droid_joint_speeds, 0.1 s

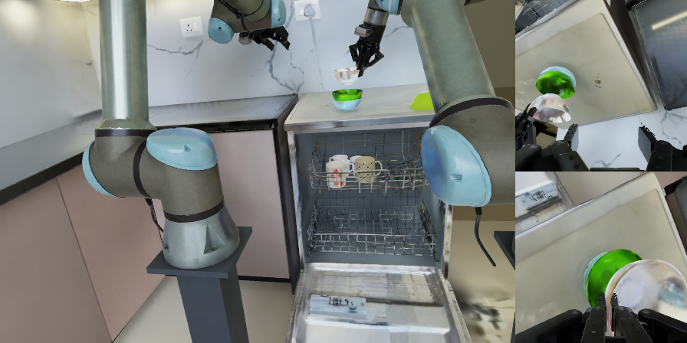R joints 96 -40 39 -102 -74 37, 840 -3 -490, 17 31 -94, 45 82 35, 6. L joints 82 -72 93 -160 -106 14, 753 264 -365, 68 -36 -64, 47 88 0, 66. Camera -564 -4 -329, 90 28 -34, 25 -96 -12

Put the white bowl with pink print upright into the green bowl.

[0.00, 0.00, 0.02, -0.03, -0.01, -0.03, 1.00, 0.00, 0.00, 0.00, 0.00, 0.00, 0.00, 0.25]
